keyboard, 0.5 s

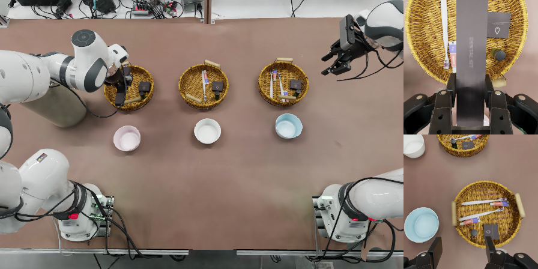R 468 783 575, -41 91 6, 16 0 99, 60. L -355 906 563, 0 99 13, 100 0 1, 35. Camera 1054, -1 94 35, 100 1 0

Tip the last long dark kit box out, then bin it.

L> x35
